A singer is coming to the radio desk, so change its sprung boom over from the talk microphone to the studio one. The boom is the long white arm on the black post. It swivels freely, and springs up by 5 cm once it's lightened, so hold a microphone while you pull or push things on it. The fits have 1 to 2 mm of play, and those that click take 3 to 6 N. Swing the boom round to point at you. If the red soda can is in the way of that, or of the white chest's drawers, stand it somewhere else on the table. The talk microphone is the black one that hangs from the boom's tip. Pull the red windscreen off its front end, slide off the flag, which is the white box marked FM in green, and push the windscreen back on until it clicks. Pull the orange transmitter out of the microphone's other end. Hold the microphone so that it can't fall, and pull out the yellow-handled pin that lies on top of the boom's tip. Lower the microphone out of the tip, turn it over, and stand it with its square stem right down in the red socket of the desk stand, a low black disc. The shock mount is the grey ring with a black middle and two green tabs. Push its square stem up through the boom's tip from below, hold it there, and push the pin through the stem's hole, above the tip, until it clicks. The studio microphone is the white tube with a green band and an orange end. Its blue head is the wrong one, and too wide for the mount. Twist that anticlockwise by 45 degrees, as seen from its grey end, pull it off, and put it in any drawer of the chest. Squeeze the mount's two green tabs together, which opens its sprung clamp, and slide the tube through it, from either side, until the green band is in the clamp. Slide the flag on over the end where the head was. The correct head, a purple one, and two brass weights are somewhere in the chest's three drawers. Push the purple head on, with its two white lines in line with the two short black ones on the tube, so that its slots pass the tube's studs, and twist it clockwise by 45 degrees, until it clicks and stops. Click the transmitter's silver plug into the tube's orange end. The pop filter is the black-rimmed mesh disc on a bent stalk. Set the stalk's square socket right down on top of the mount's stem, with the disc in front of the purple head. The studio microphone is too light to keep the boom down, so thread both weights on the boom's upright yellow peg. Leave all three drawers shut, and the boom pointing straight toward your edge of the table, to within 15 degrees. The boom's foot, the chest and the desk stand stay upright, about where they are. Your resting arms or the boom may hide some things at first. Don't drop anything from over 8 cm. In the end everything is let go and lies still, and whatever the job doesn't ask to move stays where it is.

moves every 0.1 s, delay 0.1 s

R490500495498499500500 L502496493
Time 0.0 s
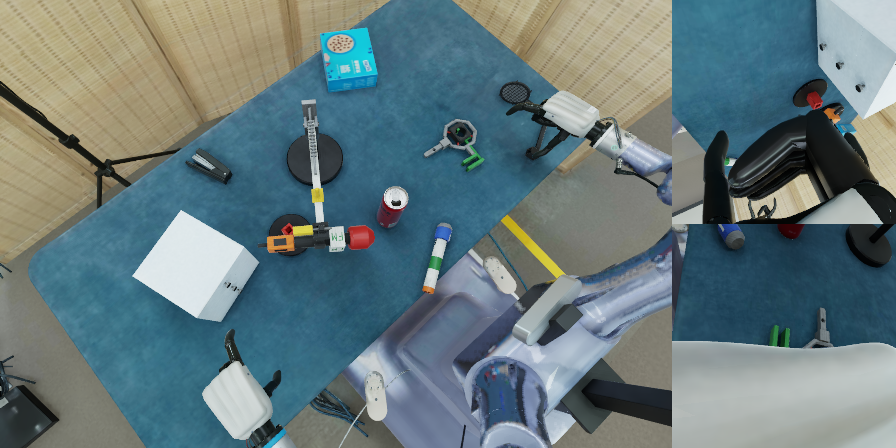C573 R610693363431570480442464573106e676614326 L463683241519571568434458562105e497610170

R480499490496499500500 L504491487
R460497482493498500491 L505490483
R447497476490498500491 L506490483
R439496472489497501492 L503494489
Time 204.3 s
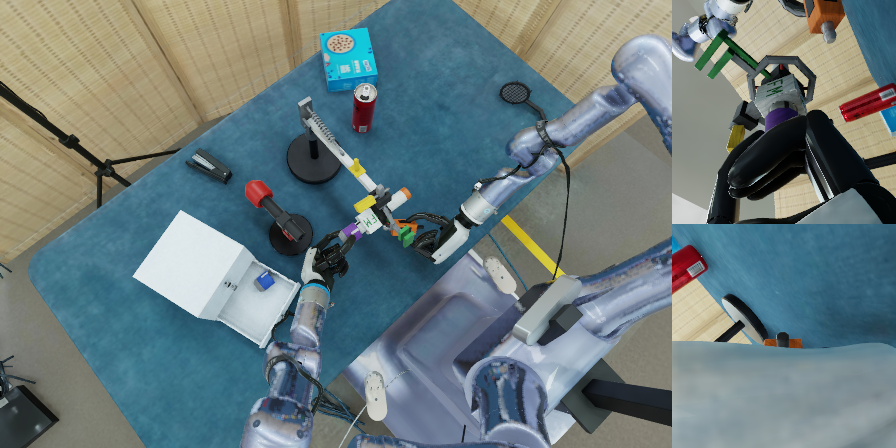C573 R545709314431547556497575434029e617607341 L508692301555472579469581550036e485604222

R527477533525483500490
R530477535524484500490
R530477535524484501490
R520474530524484502490
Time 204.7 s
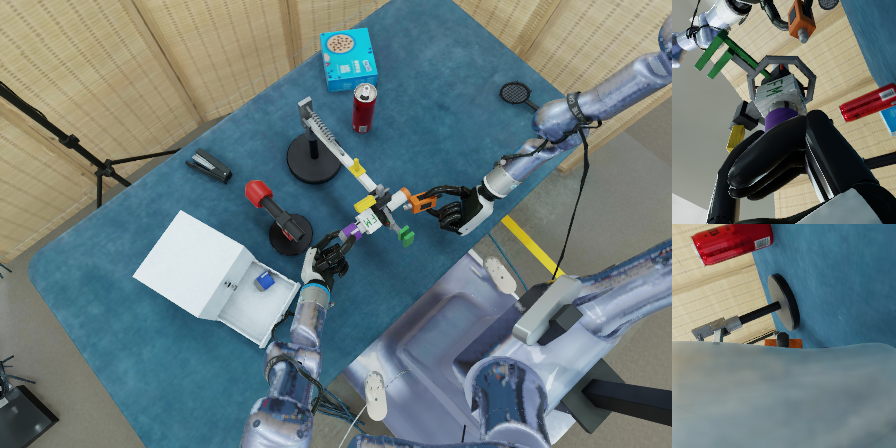C573 R556699328417526549509593466029e622592339 L508692301555472579469581550036e485604222

R512472526524485503490
R496474516521487504490
R486477508517489504490
R485486499509493502490
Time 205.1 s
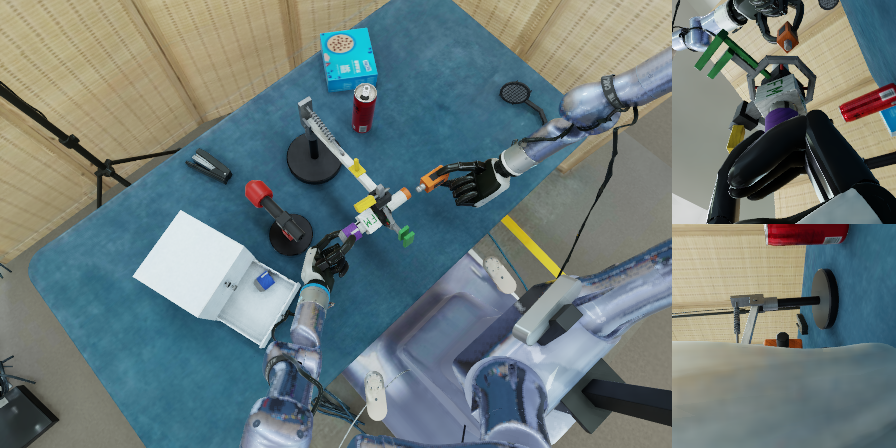C573 R556689335408509538508600497029e626584337 L508692301555472579469581550036e485604222

R490495497503498501490
R496500496
R499500498
hold
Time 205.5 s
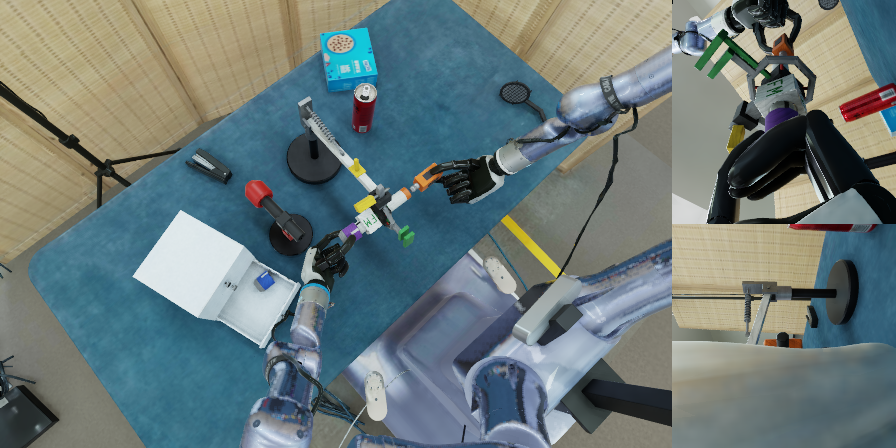C573 R554688334407507536507600500029e625582336 L508692301555472579469581550036e485604222

hold
R499499499501501499490
R498498498501502499490
R496498496
R494499496
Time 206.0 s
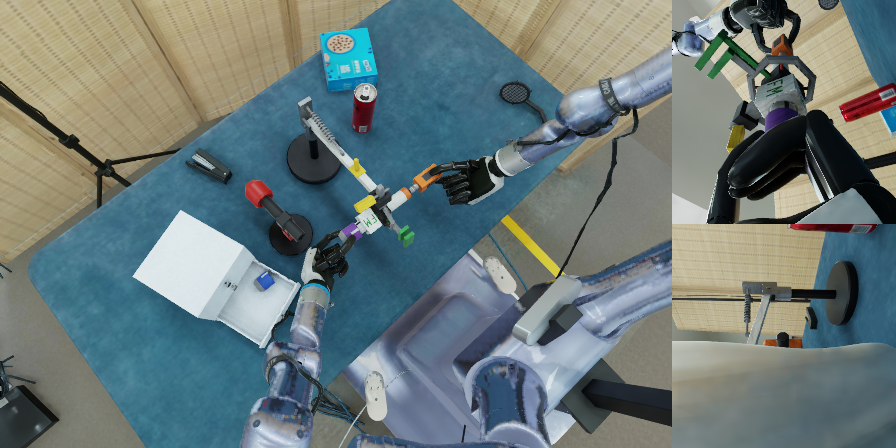C573 R553687334408508538508600500029e623581335 L508692301555472579469581550036e485604222

R493500495
R494501495
R497501497
R499500497
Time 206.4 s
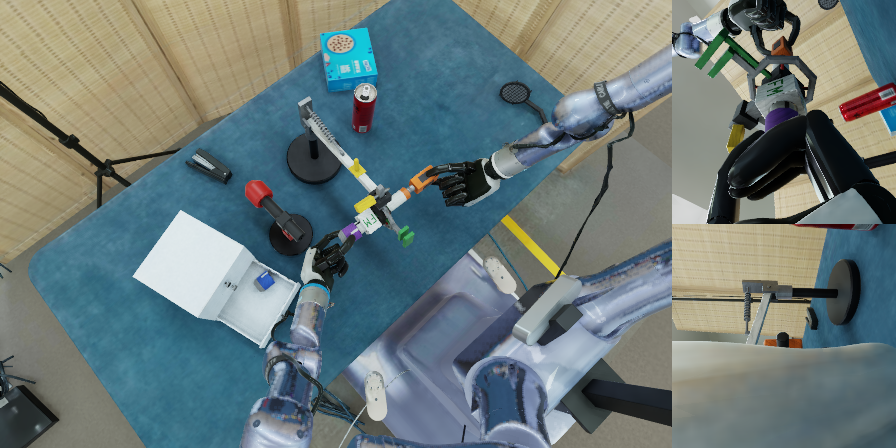C573 R551687332408508538508600501029e621581335 L507692301555472579469581550036e485604222

hold
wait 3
R496500497
R493501494
R492501494
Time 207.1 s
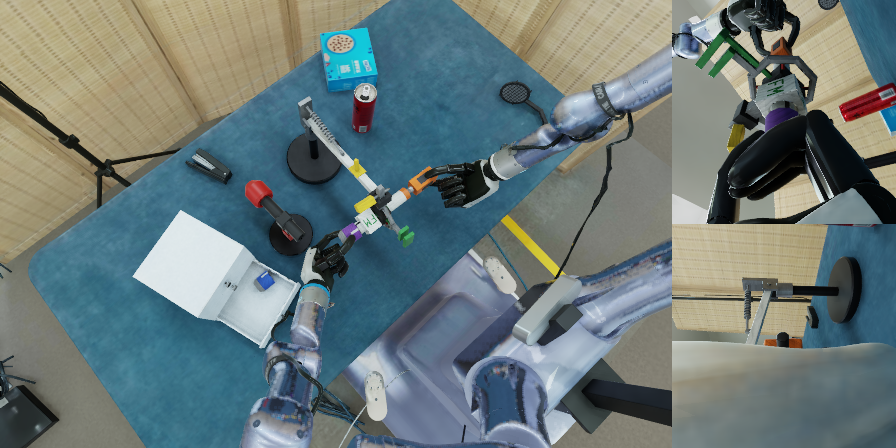C573 R549687331408507538508600501029e620581335 L508692301555472579469581550036e485604222

R494501495
R495501496
R495501496
R497500498
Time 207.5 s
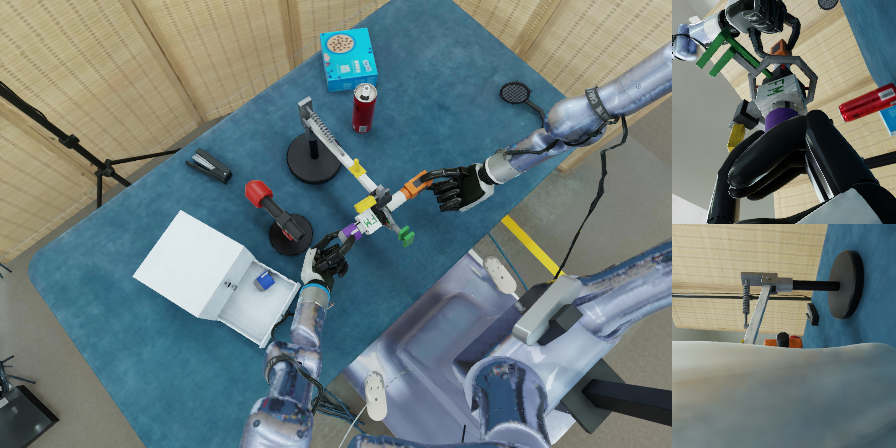C573 R547688330408508538508600501029e618582335 L507692301554473579469581549036e485604222

hold
hold
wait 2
R499500499500500500529 L500500500501500499524
R500500499500500500529 L500500500501500499524
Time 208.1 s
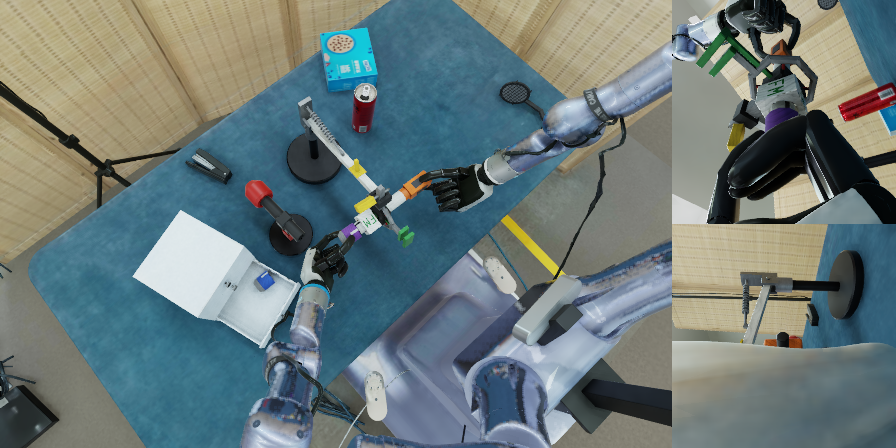C573 R547688330408508538509600501029e618582334 L507692301554472579469581550036e485604222

R501500499500500500519 L501500500500500500518
R502501501500500500506 L497501499499499501505
R506502503 L491501495
R511502503 L485501491
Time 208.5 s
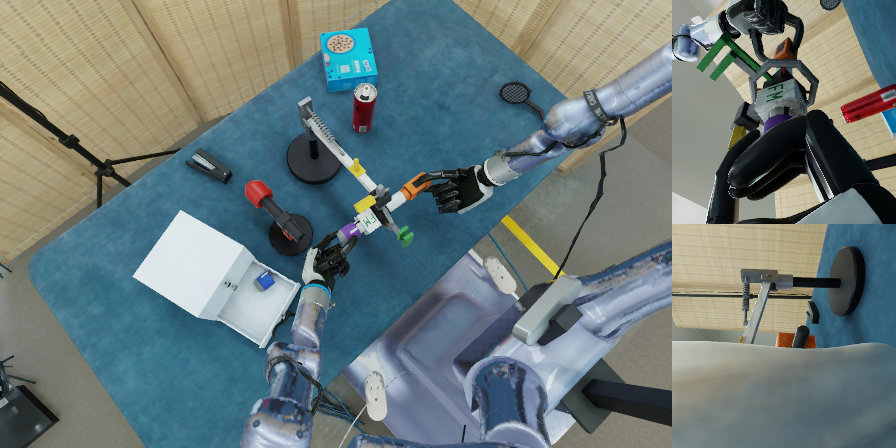C573 R547688329407507537508600500044e619582335 L508691301554471579470581550046e485604221

R525504507503499499500 L480503487
R536506511506497498500 L478503485
R547510522514492496500 L485502490
R551512528521487494500 L492502496
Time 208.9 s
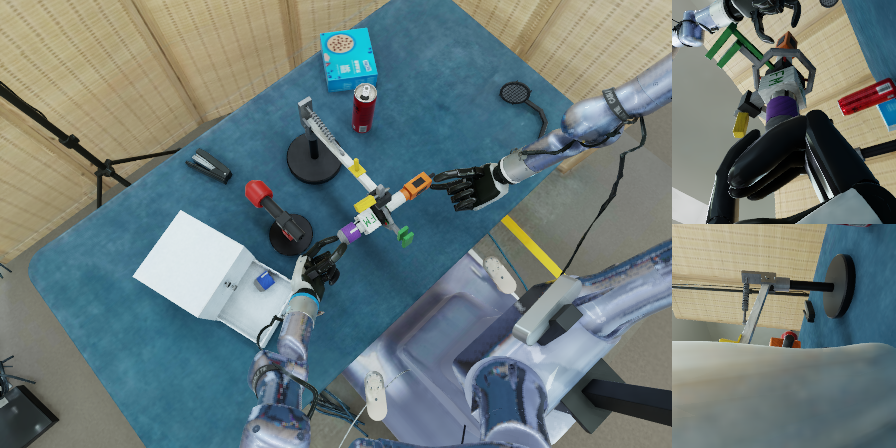C573 R560690332405506529510599511044e629583337 L501692296555472579469581550046e485604220

R555515534525488493496 L496501499
R556515534526488493500 L497501499
R557516536527490492500 L497501499
R557516538528491491500 L497501499
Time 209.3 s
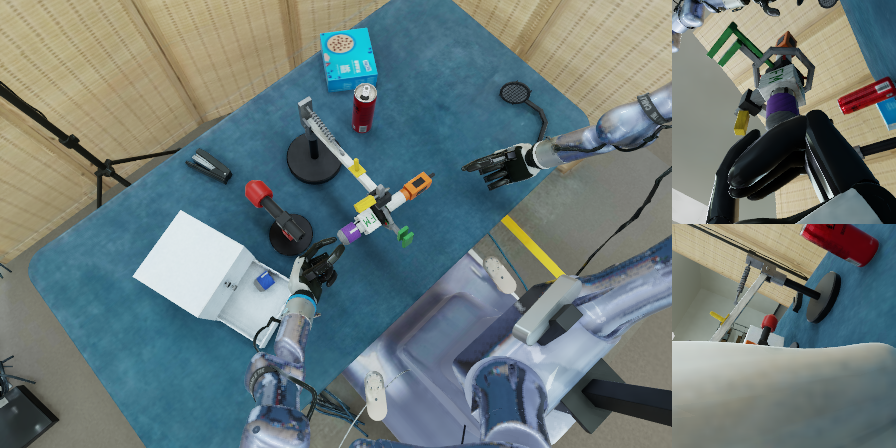C573 R582696345401508513514586549044e641587338 L501692296555472579469581550046e485604220

R556517538527494490495 L497501499
R557518539527497490495 L497501499
R555518540526499488500 L497501499
R554518540525501487500 L497501499
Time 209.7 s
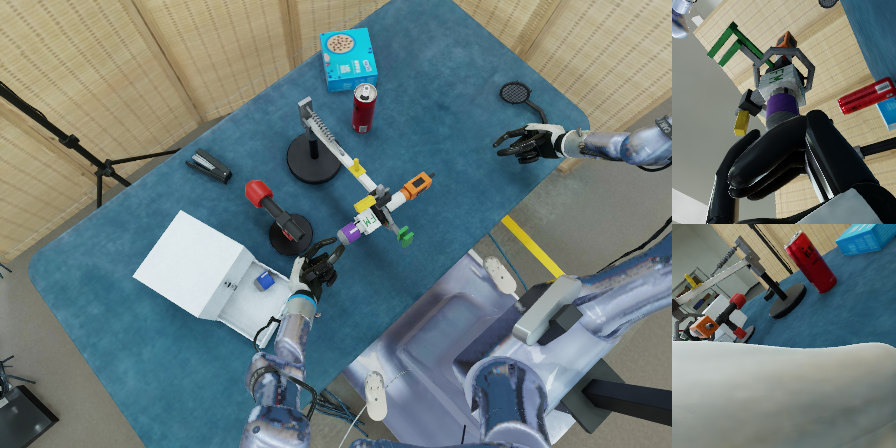C573 R604703362402519511520558579042e650598339 L501692296555472579469581550046e485604220

R551518542524504485496 L497501499
R551519542523507483500 L497501499
R549518543522508481500 L498501499
R548518543520509480500
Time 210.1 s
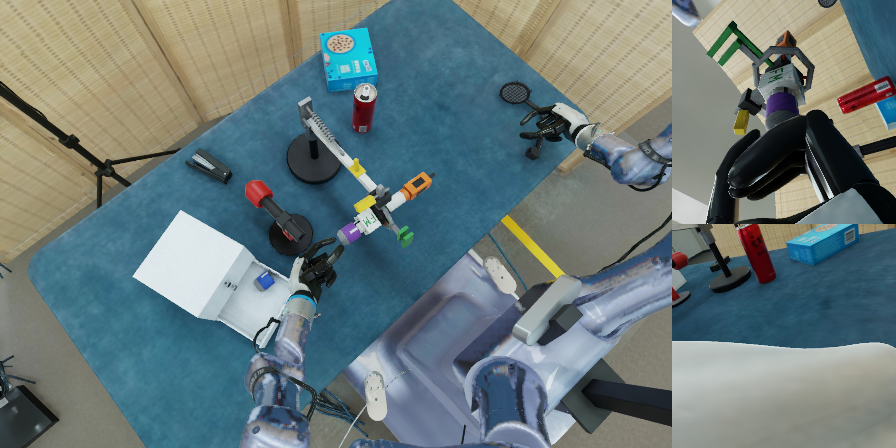C573 R624710380411536527535521591037e650614340 L501692296555472579469581550046e485604220

R545518543518510478500
R545519542517510477500
R532513532513507483500
R522510519508505488500
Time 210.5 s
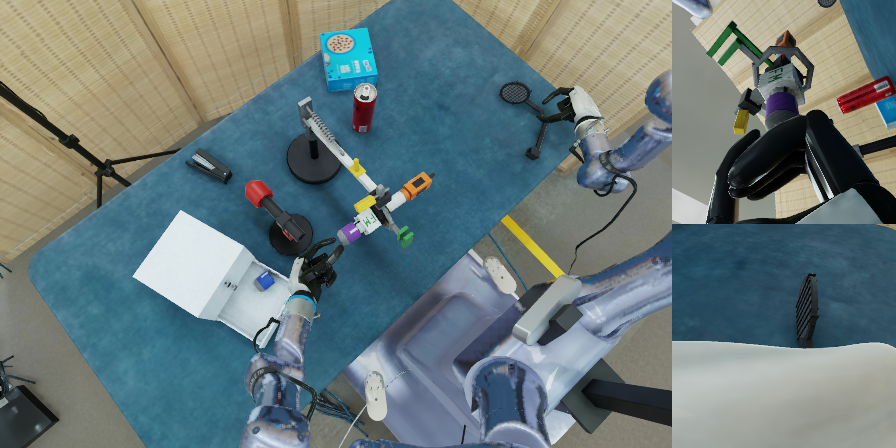C573 R641716397428551547547486587037e645629339 L501692296554472579469581550046e485603220

R512505509504503494500
R505501501
R503500499
R503500500
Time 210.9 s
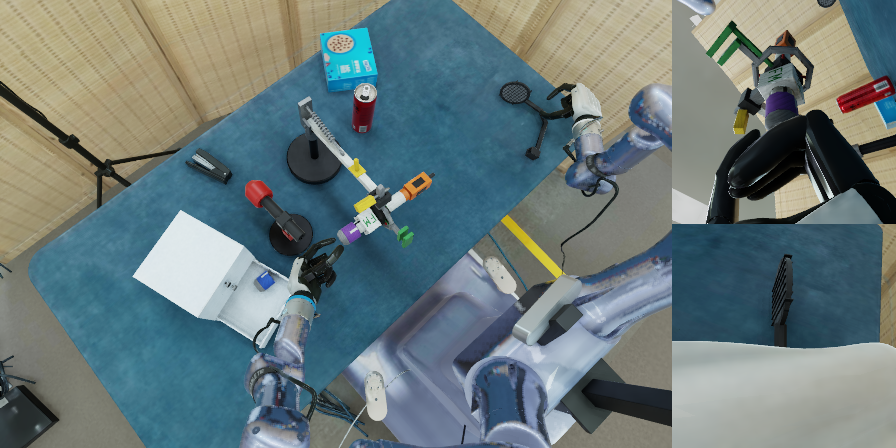C573 R643718400432553550549481585037e643634338 L501692296554472579469581550046e485603220

R503500500
R503499500
R503500499
R503500499
R503500500
R503500500
R503500499
R503500499
R503500499
R501504501
R500509503
R498515505
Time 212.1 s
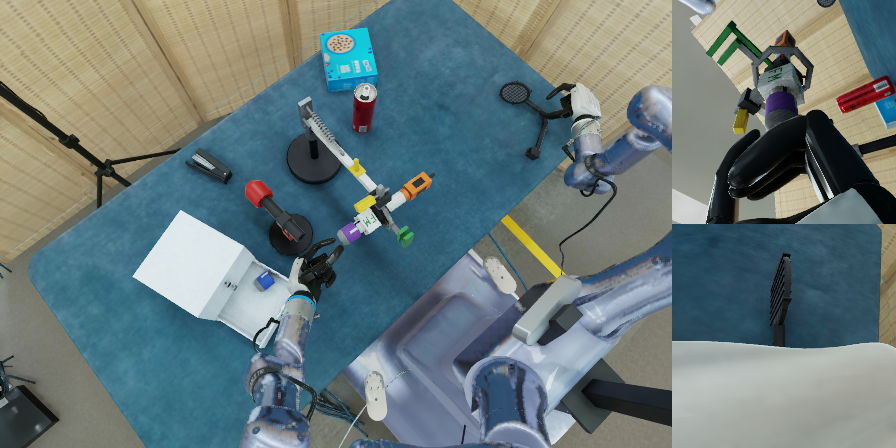C573 R643719401432553551549481585037e643636338 L501692296554472579469581550046e485603220

R496518506
R497514503
R499510501
R502504501500501499467
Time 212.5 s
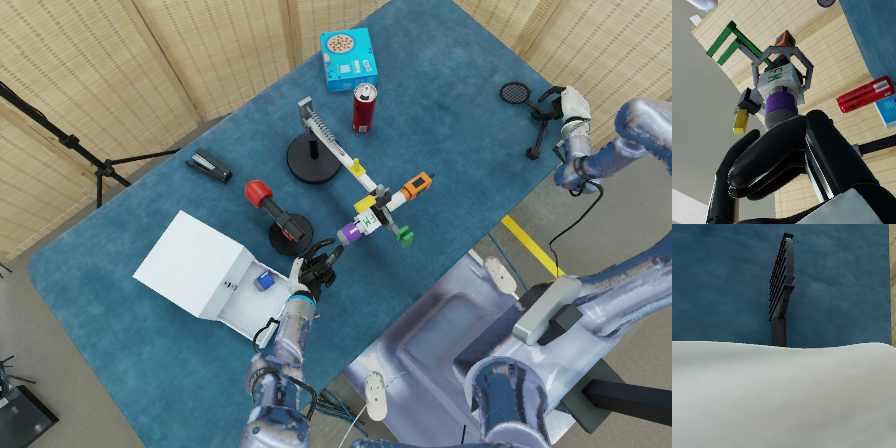C573 R641725403432553551549481585037e641640336 L501692296554472579469581550046e485603220

R502502499499501499467
hold
hold
hold
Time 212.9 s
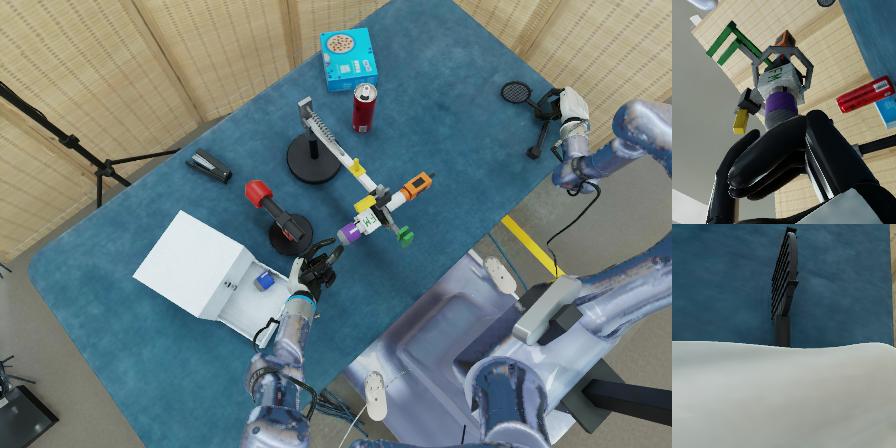C573 R641725403433554551549481585010e641639336 L501692296554472579469581550046e485603220

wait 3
R501493501
R501485501
R500477502
R500474502
R500483503
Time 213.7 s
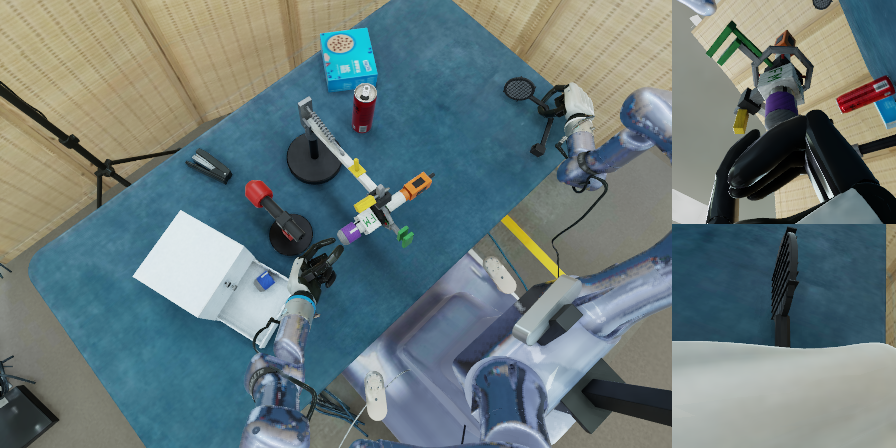C573 R641718402433555550549482585010e641635338 L501692296554472579469581550046e485603220

R501492503
hold
hold
hold
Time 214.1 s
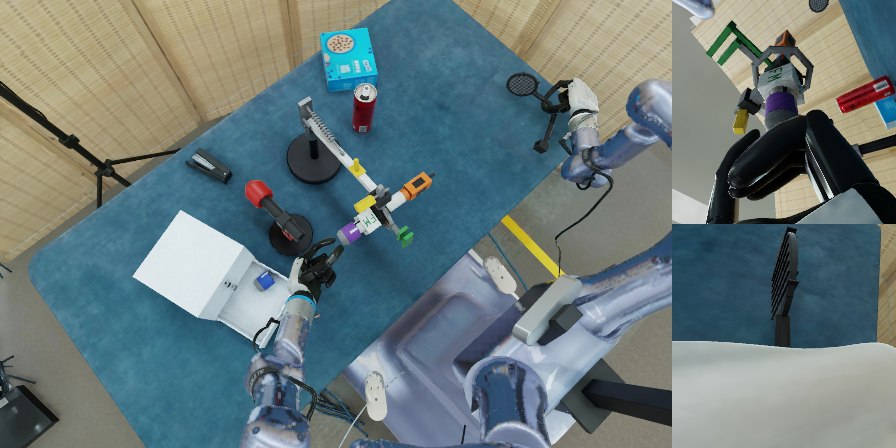C573 R641717403433554551549481585010e640631340 L501692296554472579469581550046e485603219

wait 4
R493499499499504502496 L498500493
R486497498498508504496 L495500485
R472492494495514507496 L491500468
R464488490493519509496 L488500456
R458480485493521511496 L485501450
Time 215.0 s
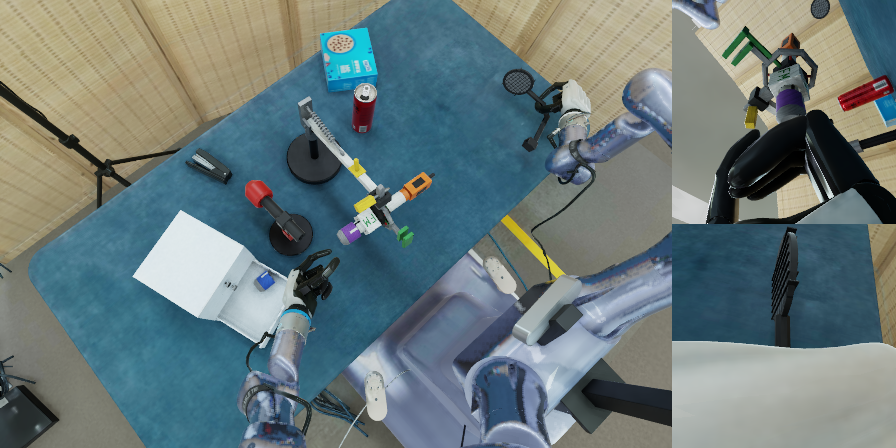C573 R632714400439553559566492575010e633626341 L497693284554472579469581549046e484603214

R460475479492521510496 L485500451
R461468474492520510496e465461501 L490499464
R461464469492520510496e466458498 L494499477
R460460467492519509496 L498498491
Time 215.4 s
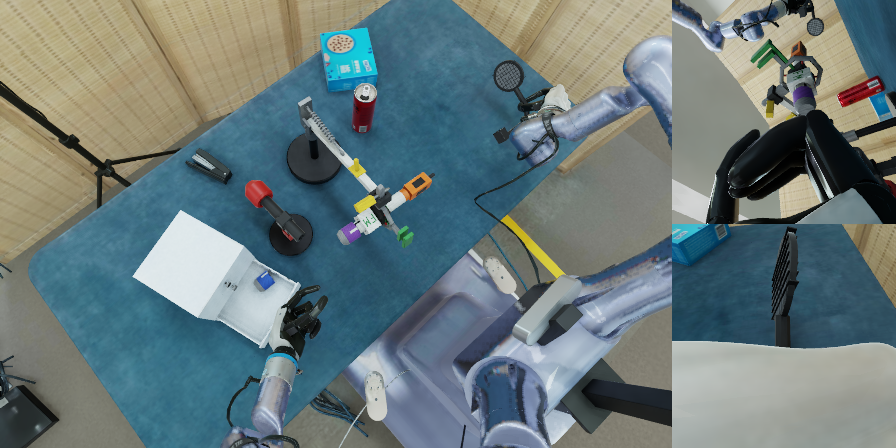C573 R616702390451553570585510552010e622612342 L492693269554473579469581549046e484603207

R460459465491519510496 L500499497
R458460465491520511496
R455461466492520512496
R449469470491520515496e478479488
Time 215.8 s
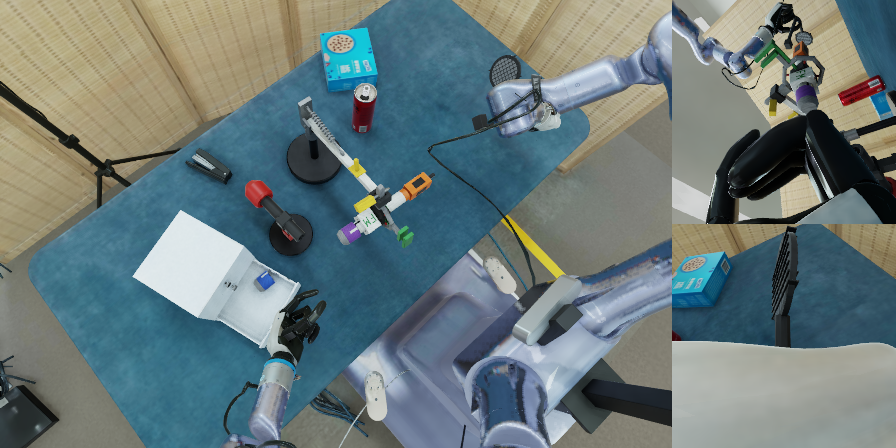C573 R599685376464555576593528523010e612600339 L492693268554473580468581549046e484603207

R444475476491520518496e477486488
R440486484491519521496
R439496489491518522496
R440501489490517522496
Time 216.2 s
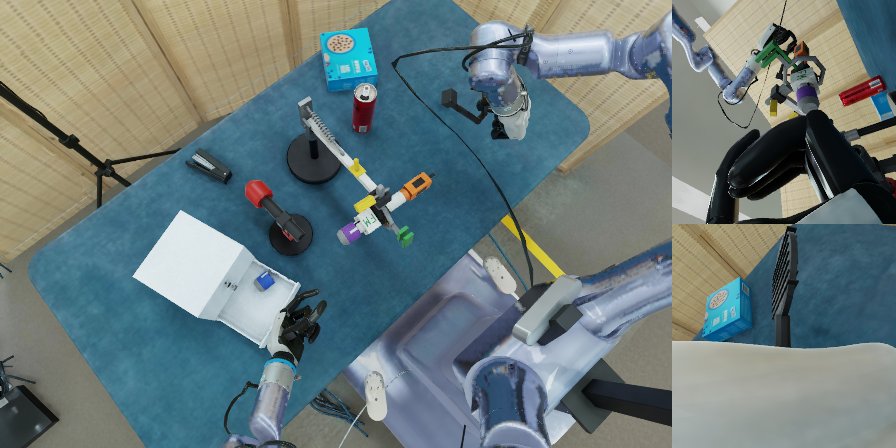C573 R576678369471555578583555492010e604597336 L492692268554472579469581549046e484603207

R439503487488516523496
R444495476486515522496
R448486465486514521496
R456476456486512517496
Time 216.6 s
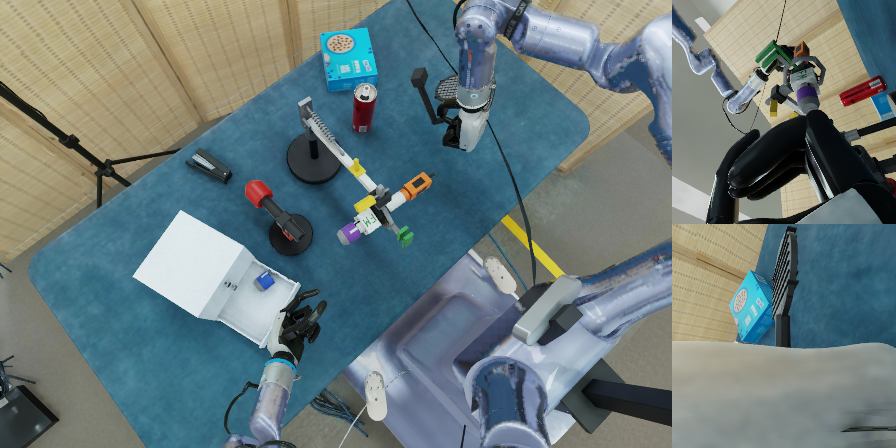C573 R554676360472560575558573463010e600599333 L492692268554472579469581550046e484603207

R463470453486510514496
R469466449486509512496
R472464448487509511496
R473463448487509510496
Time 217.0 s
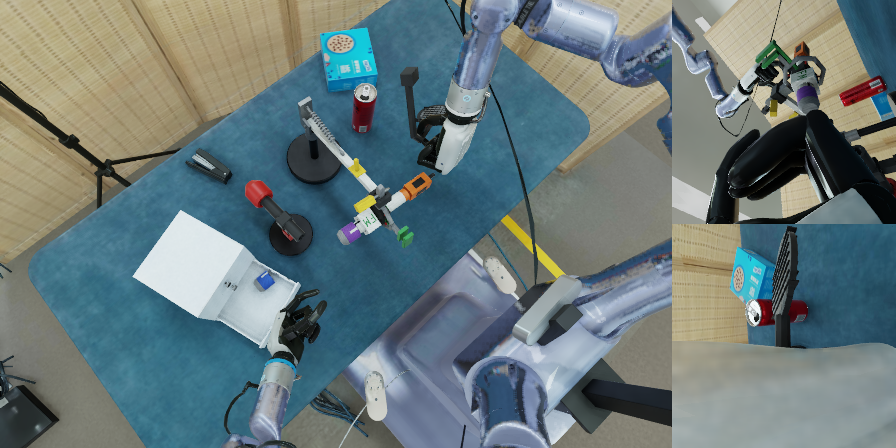C573 R541663340473569567537572441010e601594333 L492692268554472579469581550046e484603207

R475463447487509509496
R475463446488510509496
R474463446488511510496
R472465446487512512496e507497502
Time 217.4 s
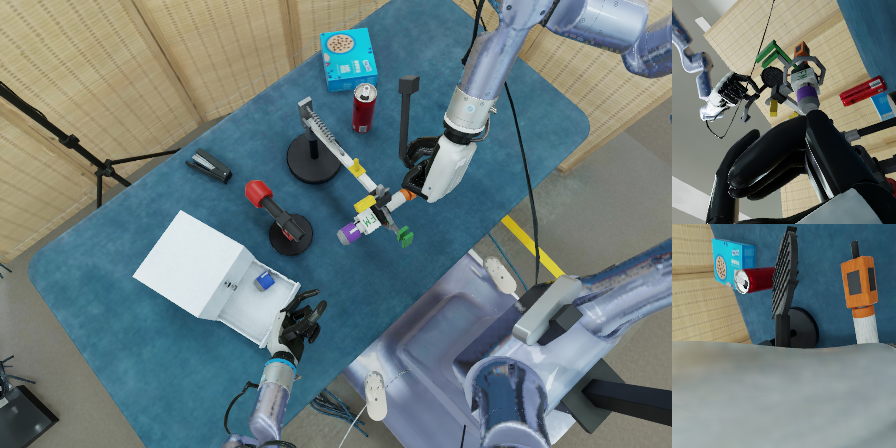C573 R531648318475577559517563424010e604590333 L492692268554472579469581550046e484603207

R471467446486513513496e507499503
R468476451486516515496
R465482455486518516496
R462496468486519519496
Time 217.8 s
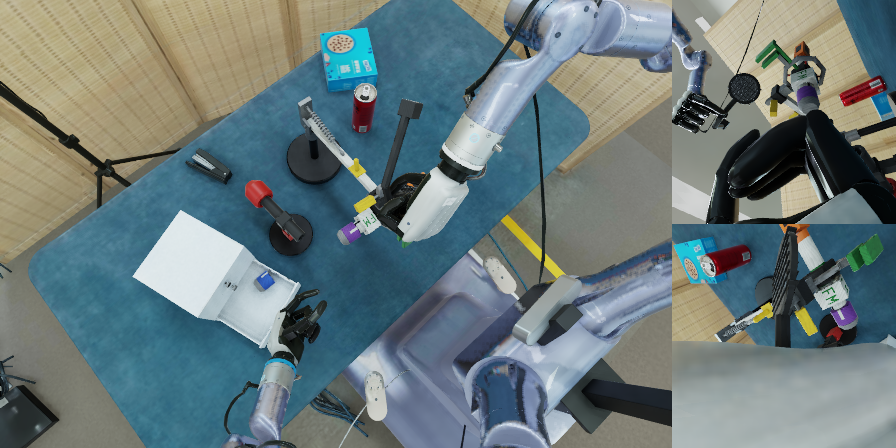C573 R519639297473583548487547413010e607590335 L492692268554472579469581550046e484603207

R460507478487519521496
R462522493489519521496
R463528499491517521496
R470532499492512517496
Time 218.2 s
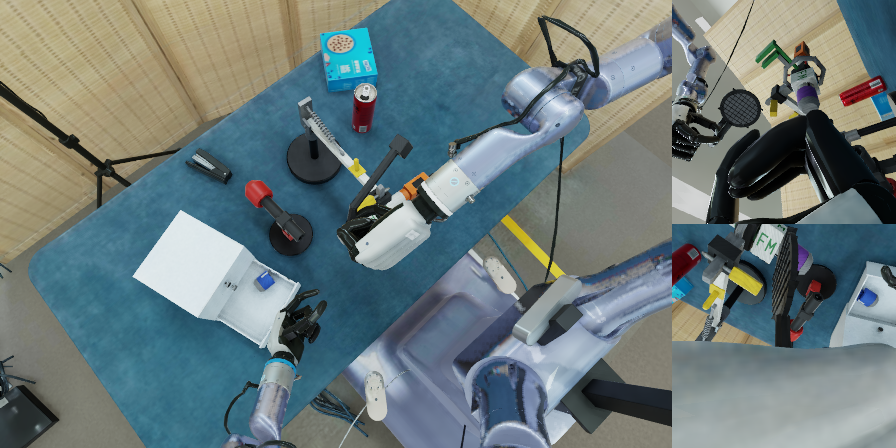C573 R504647292464583543451523416010e607592335 L492692268554472579469581550047e484603207

R479517503497506514495
R477521510496510516495
R477530511494511515495
R484539506493509510495
